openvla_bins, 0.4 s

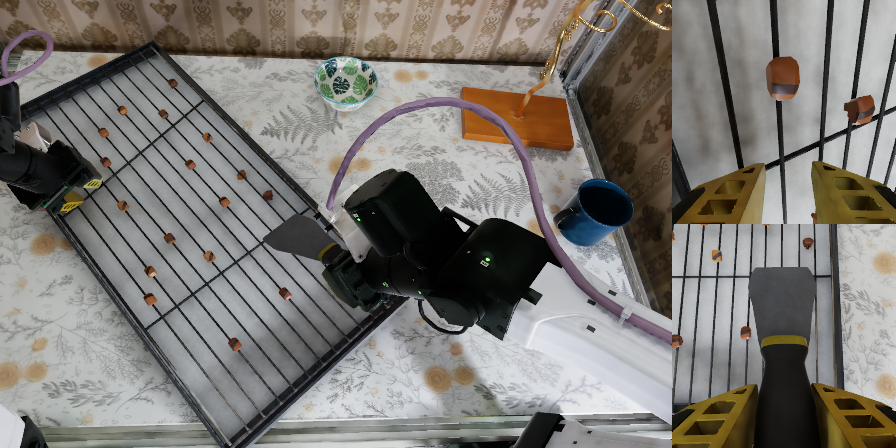R 16 49 606, -43 4 90, 73 -58 37, 30. L -397 -53 769, 16 19 97, 72 -69 2, 25. Camera 727, 7 -47 -88

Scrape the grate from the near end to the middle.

154 162 113 123 133 127 0 128 128 128 128 128 128 71
